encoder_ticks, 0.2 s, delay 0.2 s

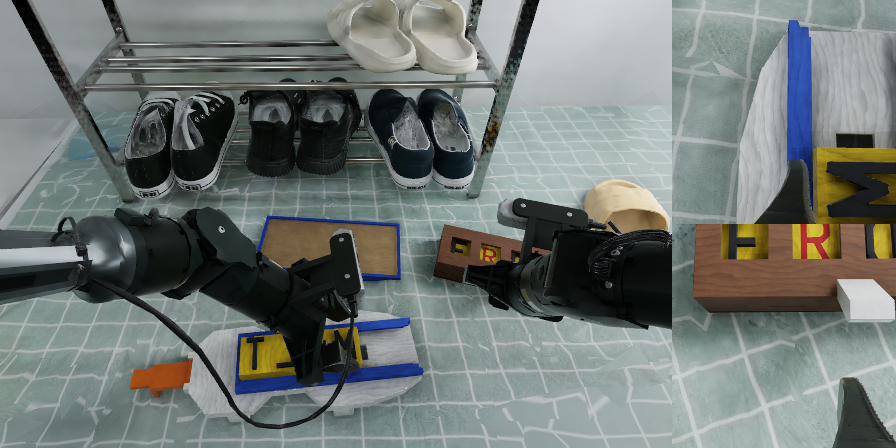R joints 39 86 -44 -44 39 88, 301 -193 87, 50 -18 -85, -32 -95 1, 29. L joints -30 92 -49 -56 37 92, 243 26 79, 6 -57 -82, -100 -10 0, 61. Camera 2 35 527, 69 0 -72, -1 -100 0
2492,3027,1553,1547,2495,3052,29,1712,3099,1495,1415,2468,3096,61

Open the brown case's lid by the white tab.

2445,3106,1548,1475,2421,3103,0,1711,3122,1504,1375,2452,3143,60
